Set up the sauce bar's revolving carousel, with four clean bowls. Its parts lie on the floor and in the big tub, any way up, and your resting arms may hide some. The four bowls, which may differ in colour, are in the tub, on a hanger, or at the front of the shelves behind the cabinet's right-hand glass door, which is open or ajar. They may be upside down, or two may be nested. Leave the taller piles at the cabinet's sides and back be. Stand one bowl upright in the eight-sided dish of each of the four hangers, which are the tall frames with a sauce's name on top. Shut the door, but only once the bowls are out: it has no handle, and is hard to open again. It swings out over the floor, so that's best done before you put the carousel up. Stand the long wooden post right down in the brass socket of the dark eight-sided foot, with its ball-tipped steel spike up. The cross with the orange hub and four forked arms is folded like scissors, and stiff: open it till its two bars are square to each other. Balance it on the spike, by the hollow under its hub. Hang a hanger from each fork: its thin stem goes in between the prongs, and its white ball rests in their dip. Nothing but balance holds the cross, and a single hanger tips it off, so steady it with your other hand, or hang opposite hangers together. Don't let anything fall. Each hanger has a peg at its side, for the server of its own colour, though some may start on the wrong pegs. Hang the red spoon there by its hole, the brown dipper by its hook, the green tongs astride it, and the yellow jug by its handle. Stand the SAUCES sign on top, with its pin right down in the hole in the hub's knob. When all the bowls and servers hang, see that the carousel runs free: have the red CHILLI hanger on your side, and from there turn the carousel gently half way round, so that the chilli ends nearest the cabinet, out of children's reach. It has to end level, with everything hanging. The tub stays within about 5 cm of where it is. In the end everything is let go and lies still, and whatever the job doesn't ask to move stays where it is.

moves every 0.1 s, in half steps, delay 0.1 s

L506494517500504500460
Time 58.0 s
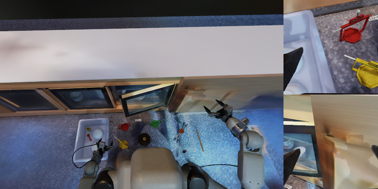C560 R616706355458525587590498544102e638722206 L425820316516558580598500480102e418737175

L512488535501508498460
L523476567504516498460
L530474583503520499460
L536462609505524499460
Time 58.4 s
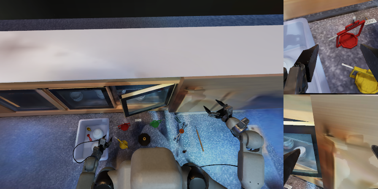C560 R616706355458525587590498544102e638722206 L428817325523557579596500473055e412741182

L542458622506528497460
L540454630505530499467
L540456630505530499481
L539456627505528499495
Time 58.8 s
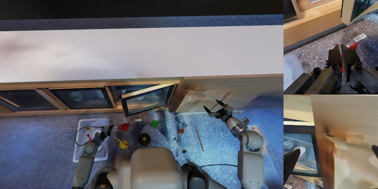C560 R616706355458525587590498544102e638722206 L437809348540554574589499453003e400749205

L536460625505526499500
L531464609505524499500
L523470595503520499500
L516482567502514501500
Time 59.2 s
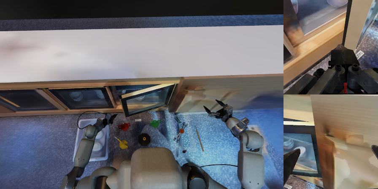C560 R616706355458525587590498544102e638722206 L445801371554551567578499437000e395754230

L508486549503508499500
L506496522
L502500508
hold
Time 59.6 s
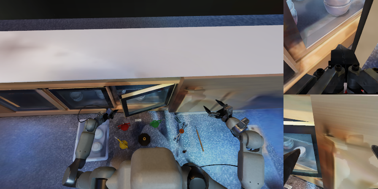C560 R616706355458525587590498544102e638722206 L447798379558550565575500433000e395755241

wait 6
L513512517
L526524534
L534528541
L530526540
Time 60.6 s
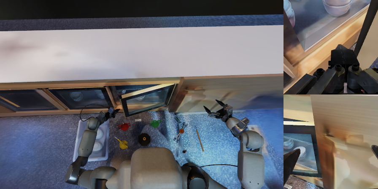C560 R616706355458525587590498544102e638722206 L451802383558550564574500433000e398757245

L527524537
L528524535
L527526532
L527524532
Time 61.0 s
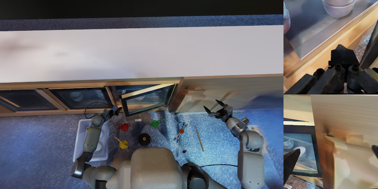C560 R616706355458525587590498544102e638722206 L457807390558550564574500433000e403761252

L518516508
L512504484
L512500451499502502500
L515498435
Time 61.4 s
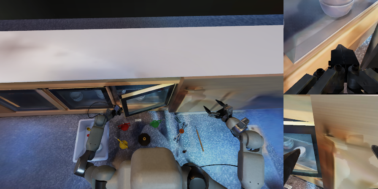C560 R616706355458525587590498544102e638722206 L461810390558550564574499433000e406763253

L512496447500504500500
L519498444
L516496437503504499500
L517498438
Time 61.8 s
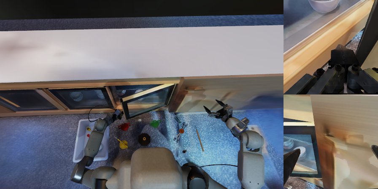C560 R616706355458525587590498544102e638722206 L464810379559550563573500432000e403762244

L520498438500506500500
L524494435
L522496443500504500500
L528496440500506500500
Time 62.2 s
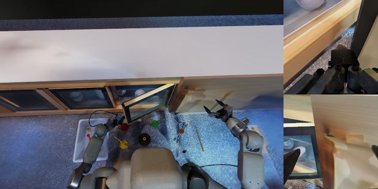C560 R616706355458525587590498544102e638722206 L468810367561550561571500430000e401760234

L529494438
L526496443500504500500
L532498442500506500500
L533496440500506500500
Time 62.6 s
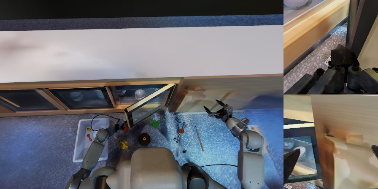C560 R616706355458525587590498544102e638722206 L474810355563551559569500428000e400758226

L531496446
L534496446500506500500
L538496443
L536498449500504500500
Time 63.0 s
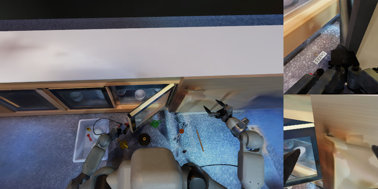C560 R616706355458525587590498544102e638722206 L479810346564551557567500426000e400756220

L543498446501506498500
L544496449
L544498449498506499500
L528496468
